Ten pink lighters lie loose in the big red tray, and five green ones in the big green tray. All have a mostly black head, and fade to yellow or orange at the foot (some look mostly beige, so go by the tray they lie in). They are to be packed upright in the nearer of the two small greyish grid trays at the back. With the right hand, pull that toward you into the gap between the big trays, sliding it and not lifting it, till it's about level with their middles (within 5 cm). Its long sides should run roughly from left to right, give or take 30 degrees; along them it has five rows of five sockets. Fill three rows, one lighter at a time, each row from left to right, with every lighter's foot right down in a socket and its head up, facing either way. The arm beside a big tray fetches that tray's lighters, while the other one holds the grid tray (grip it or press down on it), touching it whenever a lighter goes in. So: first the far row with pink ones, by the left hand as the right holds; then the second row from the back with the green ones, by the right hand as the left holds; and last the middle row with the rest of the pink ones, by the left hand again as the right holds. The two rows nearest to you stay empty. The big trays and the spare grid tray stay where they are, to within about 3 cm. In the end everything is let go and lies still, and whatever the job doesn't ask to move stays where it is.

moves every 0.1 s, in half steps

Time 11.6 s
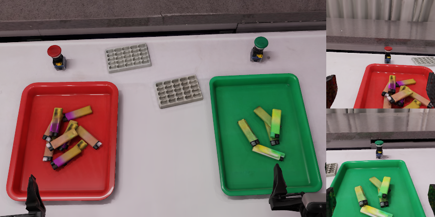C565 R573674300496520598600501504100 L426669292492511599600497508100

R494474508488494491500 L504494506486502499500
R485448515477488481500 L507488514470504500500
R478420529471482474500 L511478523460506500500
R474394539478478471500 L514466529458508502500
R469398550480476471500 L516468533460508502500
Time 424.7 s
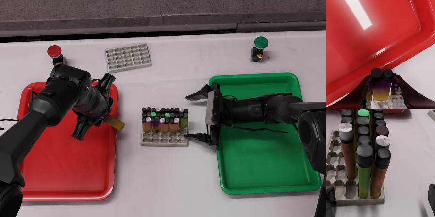C565 R517711342416552514509488599100 L468693336506598517548482586022

R508510498 L562458497529538528490
R508512498 L564458499531540526490
R508512498 L566460500533540526490
R508512498 L568458500535540524490
R508512498 L570458500535540524490
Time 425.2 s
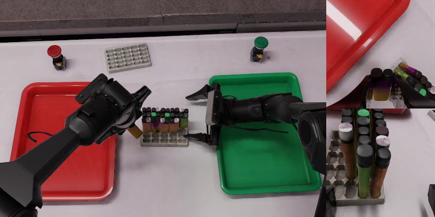C565 R517711342416552514509488599100 L481690331495595530573483567022

R508512498 L570460502537540524490
R508512498 L570460502537540524490
R508510498 L570464504539540524490
R508512498 L570470504539540524490
R508512498 L572474504539540524490
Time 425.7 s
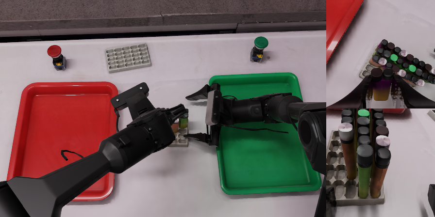C565 R517711342416552514509488599100 L496686328492587548590485542022

R508510498 L570476506541538524490
R508510498 L570474508541538524490
R508512498 L566476510543538526490
R508512498 L559476511543536524490
R508510498 L541474514535528518490
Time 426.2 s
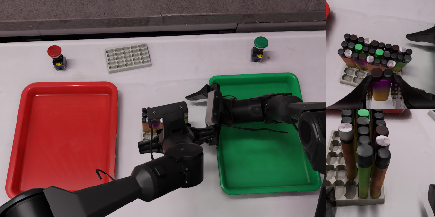C565 R517711342416552514509488599100 L508687326493575565598494518022

R508512498 L535474516533526518490
R508512498 L529478516533524520490
R508512498 L529480516533524520490
R508512498 L519480515527520515490
R508512498 L513480517523516513490
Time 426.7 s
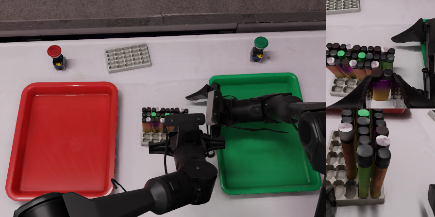C565 R517711342416552514509488599100 L513688326495567574600501507022

R508510498 L511480519523514513490
R508512498 L513484519523516515490
R508512498 L513484519525516515490
R508510498 L513484519525516515490
R508512498 L509478519521514511490
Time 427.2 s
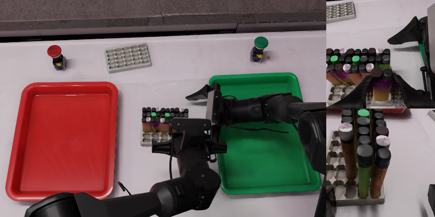C565 R517711342416552514509488599100 L515690327495562579600507501022

R508512498 L507472516518510509490
R508512498 L505468514516508505490
R508512498 L505468512514508505490
R508512498 L505468512514508505490
R508510498 L505468514514508505490
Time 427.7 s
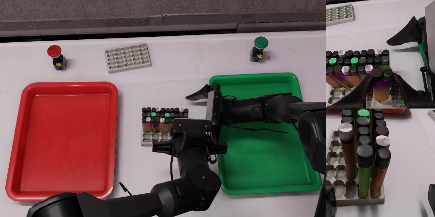C565 R517711342416552514509488599100 L515691328495560580600509499022

R508512498 L503470512514506505490
R508512498 L502476508510504503490
R508512498 L500482506508502500490
R508512498 L498486504
R508512498 L496492502
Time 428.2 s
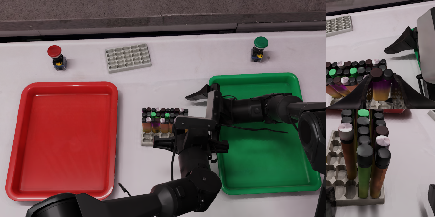C565 R517711342416552514509488599100 L516688329497555583599511496022

R508512498 L496496500
R508512498
R508512498
R508510498
R508512498
R508512498 L502512502
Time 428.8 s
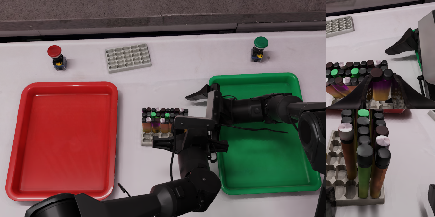C565 R517711342416552514509488599100 L516687329497555583599511497022

R508510498 L504524504
R508512498 L506534508
R508512498 L508544508
R508512498 L506538506
R508512498 L506536508
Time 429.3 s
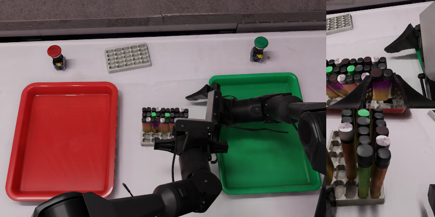C565 R517711342416552514509488599100 L517691330496554584599510498022

R508512498 L505534512
R508512498 L505534512
R508512498 L505528512
R508512498 L503526514
R508512498 L503524514
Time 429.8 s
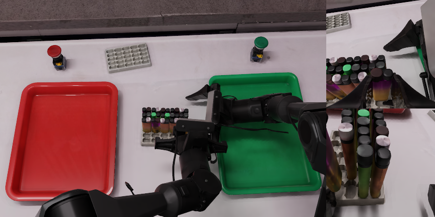C565 R517711342416552514509488599100 L517694331497554584599511497022

R508512498 L501526516
R508512498 L499522518
R508512498 L499516516
R508512498 L501512512
R508512498 L502510508
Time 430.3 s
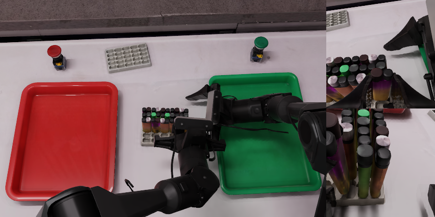C565 R517711342416552514509488599100 L517696333497554584599511496022

R508510498 L502510506
R508512498 L502508506
R508512498 L502508506
R508510498 L502506506
R508512498 L502504504
R508512498
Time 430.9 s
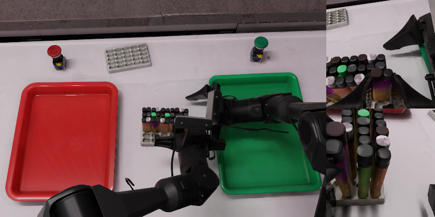C565 R517711342416552514509488599100 L517697334497555583599511496022

R508512498
R508512498
R508512498
R508512498
R508512498 L498502500
R508512498 L496506500
R508512498 L496508500
R508512498 L498510500
R508510498 L500510500
R508512498 L502510498
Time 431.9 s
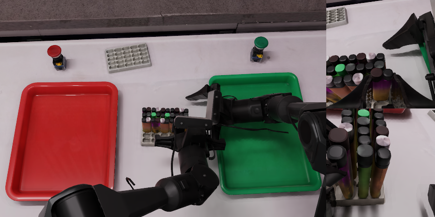C565 R517711342416552514509488599100 L517698334497555583599510497022

R508512498 L506506498
R508510498 L510506499
R508510498 L510506497
R508512498 L508506496
R508512498 L506506496
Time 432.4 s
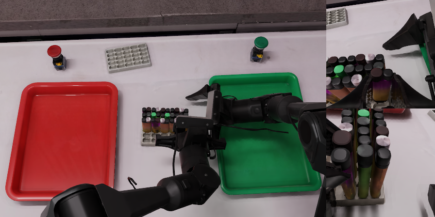C565 R517711342416552514509488599100 L517699334496555584599511497022

R508510498 L506508496
R508512498 L502512496
R508512498 L500516498
R508512498 L498516498
R508512498 L496518496
R508510498 L498516498
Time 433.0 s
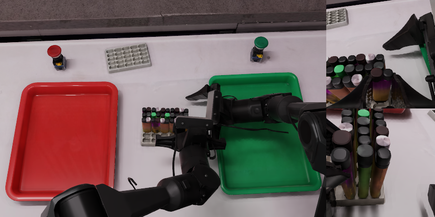C565 R517711342416552514509488599100 L517699334496554584599511497022

R508512498 L498514498
R508512498 L498516498
R508512498 L498516498
R508510498 L498516498
R508512498 L498516498
R508512498 L498516498
R508510498 L498514498
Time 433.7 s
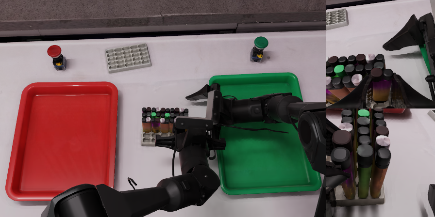C565 R517711342416552514509488599100 L517699334497554584599510497022

R508512498 L498514498
R508512498 L498514498
R508510498 L498514498
R508510498 L498514498
R508512498 L498514498
R508512498 L498514498
R508510498 L498514498
R508512498 L498508496
R508512498 L500500496
R508512498 L504498496
R508512498 L508496496
R508512498 L508496496
R508512498 L510498497
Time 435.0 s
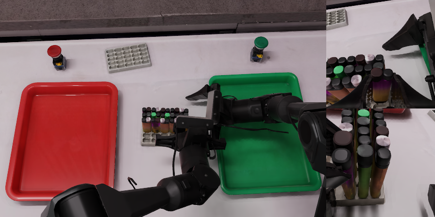C565 R517711342416552514509488599100 L517699334497554584599511497022

R508512498 L510500495
R508512498 L508502496
R508512498 L504506496
R508512498 L502510498
R508512498 L500512496
R508510498 L498516496
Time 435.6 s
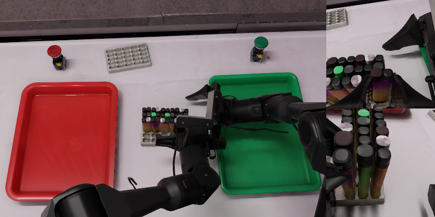C565 R517711342416552514509488599100 L517699335496554584599511497022

R508512498 L498514496
R508512498 L498514496
R508512498 L498514496
R508510498 L498514496
R508512498 L498514496
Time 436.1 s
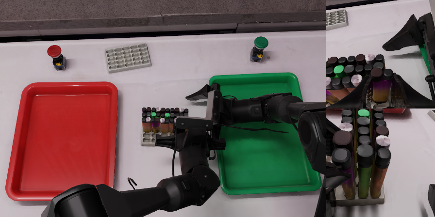C565 R517711342416552514509488599100 L517699334497553584599511497022

R508512498 L498514496
R508512498 L498514496
R508512498 L498514496
R508512498 L498512496
R508512498 L498512496
R508512498 L498514496
R508510498 L498514496
R508512498 L498514496
R508512498 L498514496
R508510498 L498514496
R508512498 L500504500
R508512498 L500496502
R508512498 L500490502
R508512498 L500484500
R508512498 L498478500
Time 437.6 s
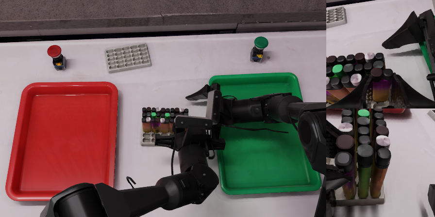C565 R517711342416552514509488599100 L517699335497555583599511496022

R508512498 L500468500
R508512498 L500466500
R508512498 L500466500
R508512498 L500468500
R508512498 L500468500
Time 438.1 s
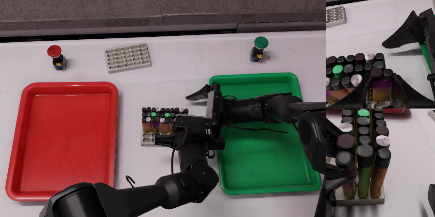C565 R517711342416552514509488599100 L517699335497556583599512495022

R508512498 L500468500
R508512498 L500468500
R508512498 L498474500
R508512498 L498482502
R508512498 L496492502
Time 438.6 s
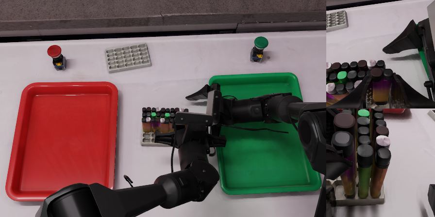C565 R517711342416552514509488599100 L517696335497556583599510496022

R508512498
R508512498
R508512498
R508512498
R508512498 L502504496502500504490
R508512498 L504510492504500506490
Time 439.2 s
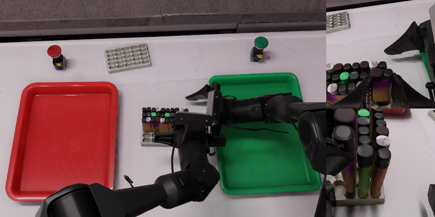C565 R517711342416552514509488599100 L516695335496555583599511497022

R508512498 L507514490506500508490
R508512498 L506516492506500506490
R508512498 L504516496504502504490
R508512498 L502512500
R508512498 L500510500
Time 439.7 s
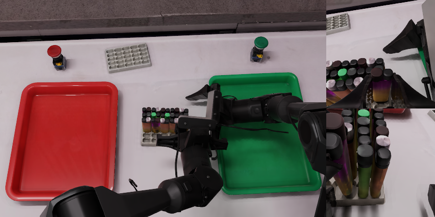C565 R517711342416552514509488599100 L517696334495553585599513497022

R508512498 L500512500
R508512498 L500512500
R508512498 L500512500
R508512498 L498510498
R508512498 L498506498
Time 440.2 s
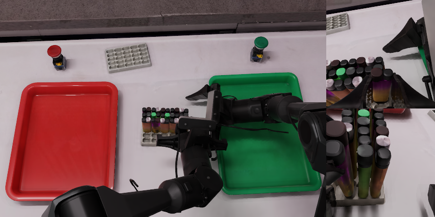C565 R517711342416552514509488599100 L517697334495552585599514497022

R508510498
R508512498
R508512498
R508512498
R508512498
R508512498 L500504502
R508512498 L500506502
R508512498 L502508502
R508512498 L502508502
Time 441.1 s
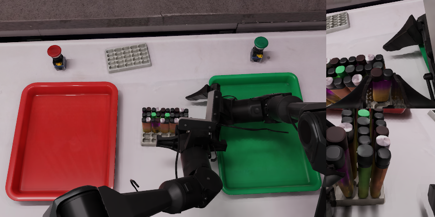C565 R517711342416552514509488599100 L517698334495552585599515497022

R508512498 L502508502
R508510498 L502508502
R508512498 L502506502
R508512498 L502504502
R508512498
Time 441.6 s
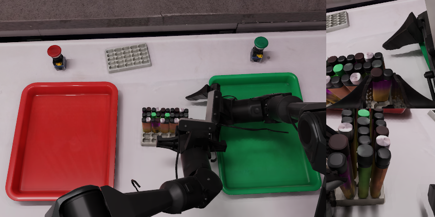C565 R517711342416552514509488599100 L517699334495552585599515497022

R508512498
R508512498
R508512498
R508512498
R508512498
R508512498
R508512498
R508512498
R508512498
R508512498
R508512498 L502502498
R508512498 L504502498
R508512498 L504504500
R508512498 L504504500
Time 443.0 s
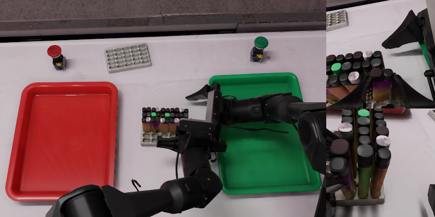C565 R517711342416552514509488599100 L517700334495553585599515497022

R508512498 L504504500
R508512498 L504504498
R508512498 L502504498
R508512498 L500504498
R508512498 L500502500
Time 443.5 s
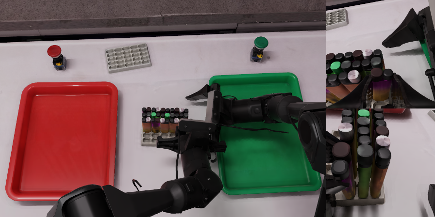C565 R517711342416552514509488599100 L517701334495553585599515497022

R508512498
R508512498
R508512498
R508512498
R508512498
R508512498
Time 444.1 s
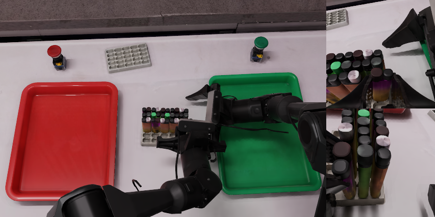C565 R517711342416552514509488599100 L517701334495552585599514497022

R508512498
R508512498
R508512498
R508512498
R508512498
R508512498
R508512498
R508512498
R508512498 L500500498500500500514
R508512498 L500500498500500500508
R508512498 L498500500500500502505
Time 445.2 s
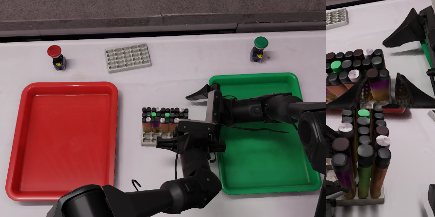C565 R517711342416552514509487599100 L517701334495552585599514497030

R508512498
R508512498
R508512498
R508512498 L499492490
R508512498 L497482480
R508512498 L498474466
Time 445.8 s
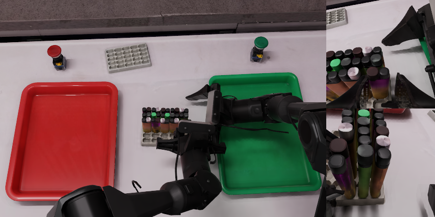C565 R517711342416552514509487599100 L517701333495553585599515496030

R508512498 L498464458
R508500498 L495456452
R508488498 L489452449502494500500
R508480498 L473438452502494498500
R506472498 L458426456504496496500
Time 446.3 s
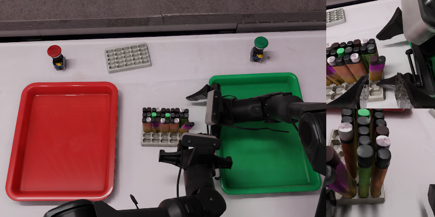C565 R517711342417554514508488599100 L519694322499554584599513493030

R504464498 L452420461504498494500
R508456500 L440424467506498496500
R510446501498504506500 L430432470504498496500
R510438501498504508500 L423438472
R518424503501508510500 L417450472504498500500
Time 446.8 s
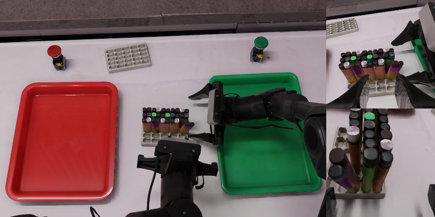C565 R520708341420558513506486599100 L509679315504552585599507490030

R524414501505512510500 L416460467
R528408502507514512500 L414470465502498502500
R530406498511514513500 L439482479
R528408496511512513500 L464494492
R524414493511510511500 L482502499502496506500
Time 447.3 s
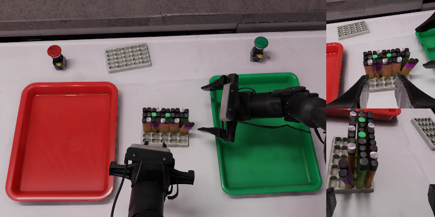C565 R526695342420556523513478597100 L498673310507551586599505489030

R514432495507508510500 L488506501502496506500
R516444493503508510500 L488506501502496506500
R519452491501510510500 L488506501502496506500
R520454493501510510500 L490504501502496506500
R516458493499508510500 L494504502
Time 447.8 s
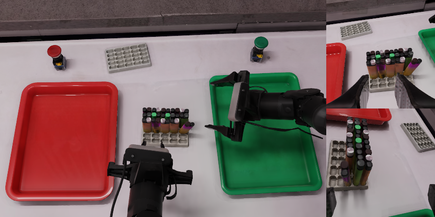C565 R530689341421554529517473595100 L497673310505551586599507490030

R514460495499508510500 L496504500
R512462493499508510500 L500506500
R512464493499508510500 L500506500
R512464493499506510500 L500504500
R508468494499506510500
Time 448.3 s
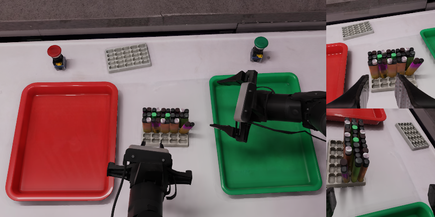C565 R533687340422554533520472594100 L497673310504551586599508491030

R504470496497504510500
R500474496497504510500
R498476498497502510500
R498476498497502510500
R498476498497502510500
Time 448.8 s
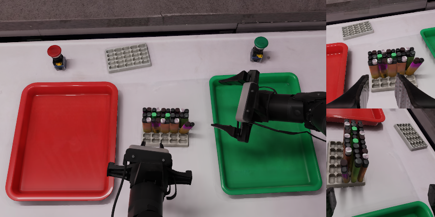C565 R533685340422553533521472594100 L496673310504551586599508491030

R498480498497502510500
R500486500498502506500
R500492502
R500494502
hold
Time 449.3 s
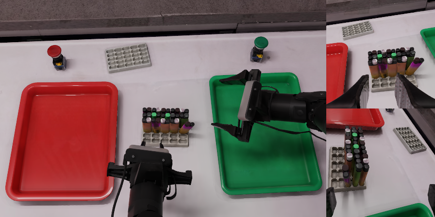C565 R533683340421551533523474594100 L496673310504551586599508491030

hold
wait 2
R495500490498510504493
R489500477494520508493
R487532473482522507486
R489556479474518505486
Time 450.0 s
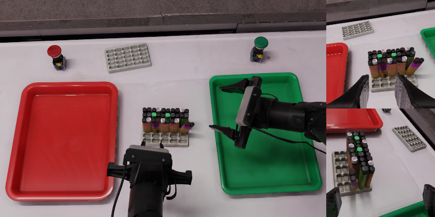C565 R532684336422550537531479593085 L496673310504551586599508491030

R491568483472514502486
R489568487474510501486
R487562489478506501486
R486554491482504501486
R488546491484502499486
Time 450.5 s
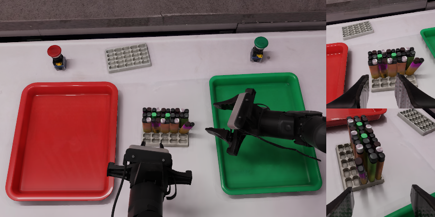C565 R530694335423554535536492593059 L496673310504551586599508491030

R489540489486502499486
R491536489488500499486
R491532489488500499486
R491532489488500499486
R491532489488500499486
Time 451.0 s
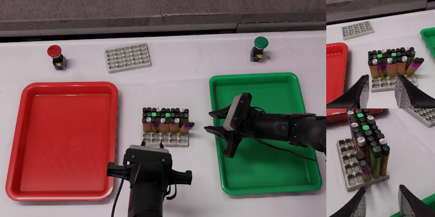C565 R529698334424556532537496593032 L496673310504551586599508491030

R490528491490500499486
R492522492492500500486
R494516492494500500486
R496514492496498500490
R496514492
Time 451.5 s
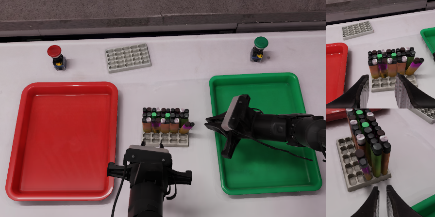C565 R528700334424557532538498593008 L496673310504551586599508491030

R496514492
R496510492
R496506494
R498504496
hold
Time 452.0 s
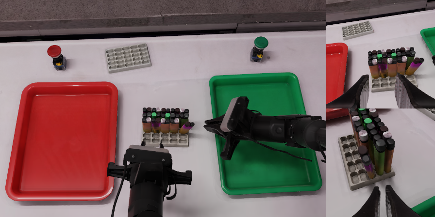C565 R528701333424557530537500593007 L496673310504551586599508491030

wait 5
R492500500
R486500499
R482500501
R482500503
R482500505
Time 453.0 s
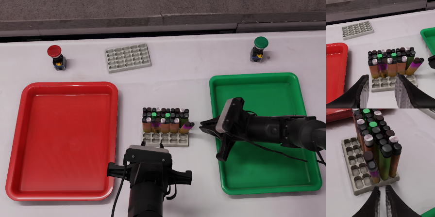C565 R525701332423557529536501593007 L496673310504551586599508491030

R480500505
R488498505
R488498507
R488496507
R490496507
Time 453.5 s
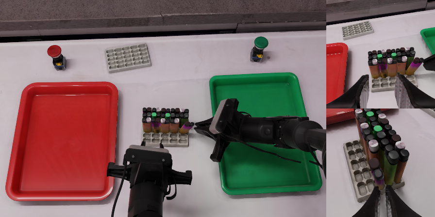C565 R522702332424558529536501593007 L496673310504551586599508491030

R487496509
R485496511
R487494511
R491492512
R497492514
